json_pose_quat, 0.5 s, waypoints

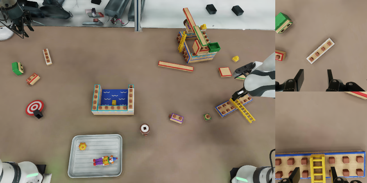R 410 -544 77, -1 0 -100, 46 -89 0, 57. L 713 603 222, 0 0 -100, 96 -28 0, 44. Camera 11 -1 904, 45 0 -89, 2 -100 1
{"right": {"position": [0.410, -0.544, 0.077], "rotation": [0.001, -0.972, -0.237, 0.003], "gripper": 0.057}, "left": {"position": [0.713, 0.603, 0.222], "rotation": [0.001, -0.800, -0.600, 0.002], "gripper": 0.044}}

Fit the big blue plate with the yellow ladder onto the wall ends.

{"right": {"position": [0.412, -0.545, 0.047], "rotation": [0.001, -0.970, -0.245, -0.001], "gripper": 0.058}}
